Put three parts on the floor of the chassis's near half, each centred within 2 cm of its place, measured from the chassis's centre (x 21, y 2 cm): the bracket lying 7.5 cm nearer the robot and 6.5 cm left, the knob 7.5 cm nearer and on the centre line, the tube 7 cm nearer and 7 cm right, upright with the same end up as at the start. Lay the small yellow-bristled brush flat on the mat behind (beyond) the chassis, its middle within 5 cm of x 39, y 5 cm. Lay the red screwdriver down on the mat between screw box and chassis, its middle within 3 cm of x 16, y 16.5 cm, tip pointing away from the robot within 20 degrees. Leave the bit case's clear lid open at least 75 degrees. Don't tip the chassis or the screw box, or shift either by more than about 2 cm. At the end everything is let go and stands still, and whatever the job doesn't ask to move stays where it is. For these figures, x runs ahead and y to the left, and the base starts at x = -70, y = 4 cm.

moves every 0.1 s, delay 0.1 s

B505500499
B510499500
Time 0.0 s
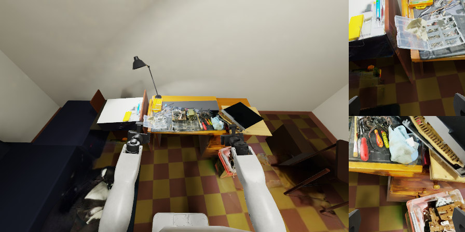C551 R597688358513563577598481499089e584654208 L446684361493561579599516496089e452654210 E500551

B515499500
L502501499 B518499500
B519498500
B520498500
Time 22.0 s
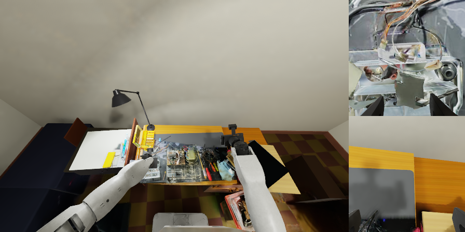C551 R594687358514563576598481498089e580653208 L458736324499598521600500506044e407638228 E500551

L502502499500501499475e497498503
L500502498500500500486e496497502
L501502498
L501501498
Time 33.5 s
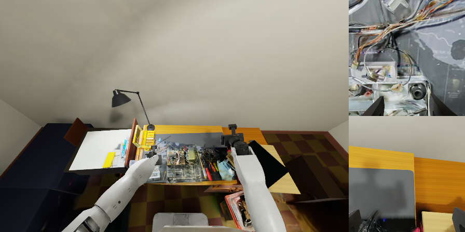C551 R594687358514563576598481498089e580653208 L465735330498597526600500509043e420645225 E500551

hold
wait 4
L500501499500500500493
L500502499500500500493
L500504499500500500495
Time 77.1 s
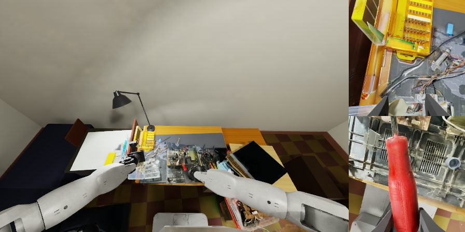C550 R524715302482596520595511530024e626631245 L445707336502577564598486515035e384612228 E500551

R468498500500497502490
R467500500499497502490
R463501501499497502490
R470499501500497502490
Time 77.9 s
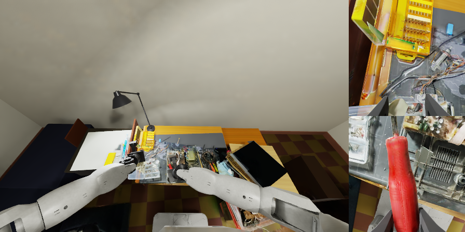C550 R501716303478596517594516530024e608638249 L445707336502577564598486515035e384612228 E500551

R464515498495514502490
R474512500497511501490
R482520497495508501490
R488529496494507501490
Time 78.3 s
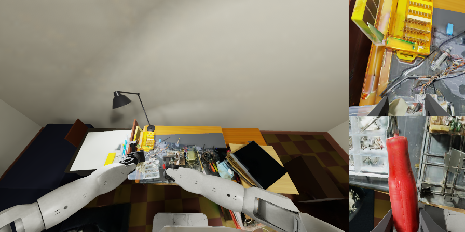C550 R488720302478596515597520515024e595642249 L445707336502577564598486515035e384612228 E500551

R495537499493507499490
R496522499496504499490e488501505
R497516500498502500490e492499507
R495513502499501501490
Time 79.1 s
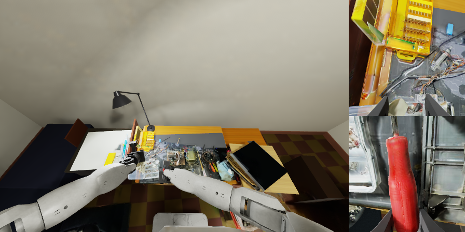C550 R487737301481598508598519504024e586644249 L445707336502577564598486515035e384612228 E500551

R498507501e499498507
R499508500e499498508
R501508503
R500507505
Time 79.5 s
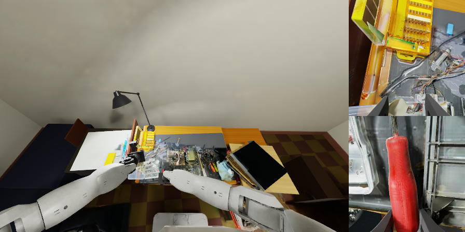C550 R486740299480598507598520504024e585643250 L445707336502577564598486515035e384612228 E500551

R500506504
R501503503
R501502503
R502502503
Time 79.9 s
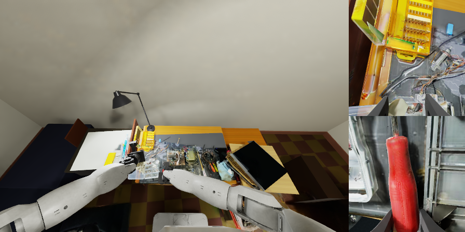C550 R486741300480598508598520503024e584643251 L445707336502577564598486515035e384612228 E500551

R502501503
R502501503
R502501502
R502502502
R502501501
R501501501
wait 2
R500501500500500500514
R500501500500500500509
R500501500500500500507
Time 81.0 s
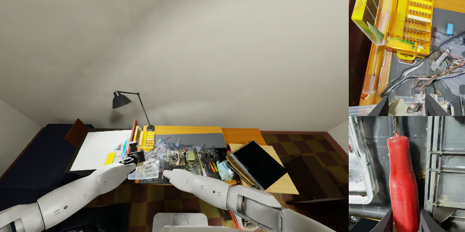C550 R485741301479597508598521503029e584643251 L445707336502577564598486515035e384612228 E500551

R502502500
hold
hold
R503493499
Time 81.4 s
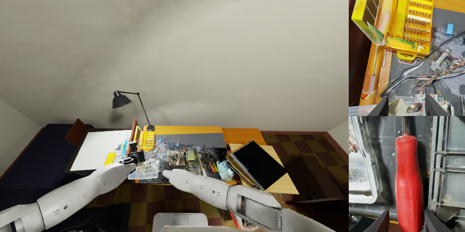C550 R485741301479597508598521504033e584643251 L445707336502577564598486515035e384612228 E500551

R504484499
R507481498500499500500
R506481498501498501500
R507479497505494501500
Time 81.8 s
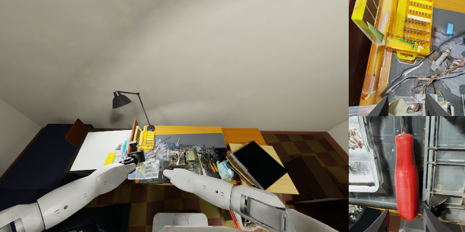C550 R487736301480598509598519504033e588643251 L445707336502577564598486515035e384612228 E500551

R508477496509490501500e529491508
R511475496513487501505e534488511
R514472498514487501505
R518470500514487501506
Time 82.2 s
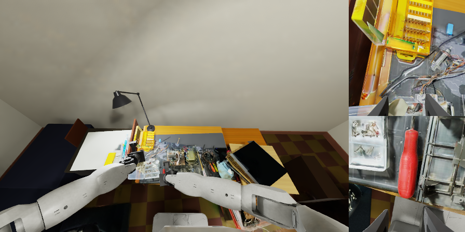C550 R489726298478596519596518521035e598639253 L445707336502577564598486515035e384612228 E500551

R519469501515487501500
R524470501515488500505
R527472499514489500500
R523478500511492500500
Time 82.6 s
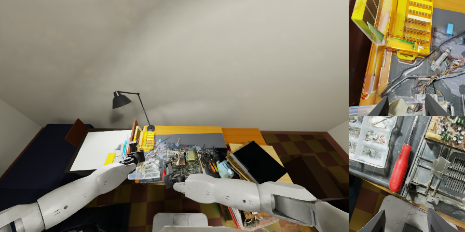C550 R497714299472590535590512541041e612634255 L445707336502577564598486515035e384612228 E500551

R519484501508494500500e524493491
R509492500503497500500e511500491
R503499496
R497503491
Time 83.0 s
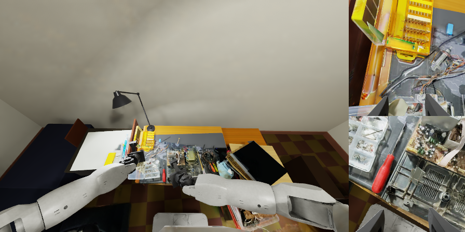C550 R504708302471586543588506547042e621630254 L445707336502577564598486515035e384612228 E500551

R497502493
R496501494
R497501496
R498501497
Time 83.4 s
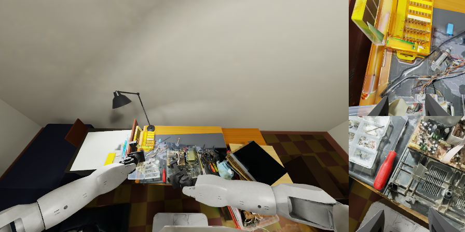C550 R504708301471586542588507548042e621630253 L445707336502577564598486515035e384612228 E500551

R499501498
hold
hold
hold
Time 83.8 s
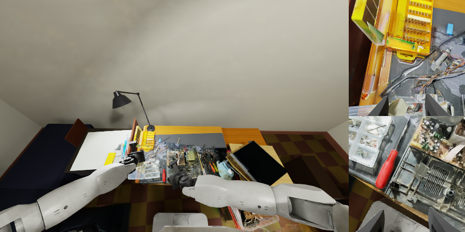C550 R504708300471586541588507548042e621630253 L445707336502577564598486515035e384612228 E500551

hold
hold
hold
hold
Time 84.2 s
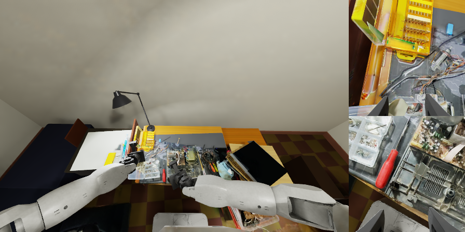C550 R504708300471586541587507548042e621630253 L445707336502577564598486515035e384612228 E500551

hold
hold
hold
hold
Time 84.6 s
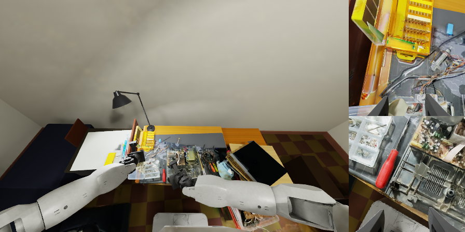C550 R504708300471586541587507548042e621630253 L445707336502577564598486515035e384612228 E500551

hold
hold
hold
hold
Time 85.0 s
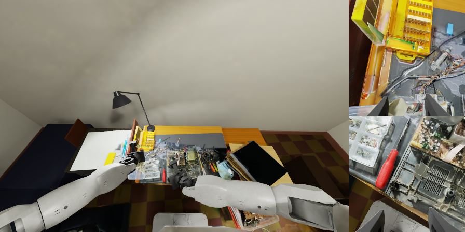C550 R504708300471586541587507548042e621630253 L445707336502577564598486515035e384612228 E500551

done
